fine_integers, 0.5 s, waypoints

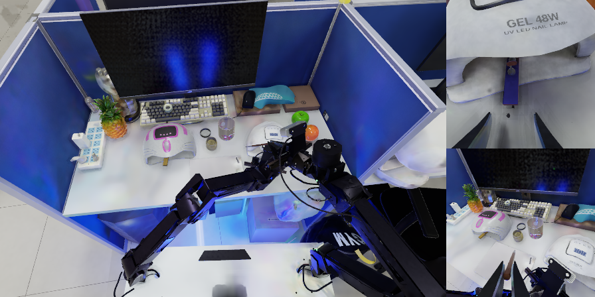R 303 -137 316, 77 56 -30, 53 -83 -16, 6. L 413 -180 30, 77 -25 -59, -30 -95 1, 42. Camera -103 26 886, 57 -2 -82, -3 -100 0
30319,-13732,31645,-21643,-4978,-15002,604,41278,-17998,2975,26504,-4009,13429,4168

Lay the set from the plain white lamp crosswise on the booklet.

30342,-13758,31656,-21638,-4981,-15009,0,43796,-18508,2176,26313,-4465,13368,4244
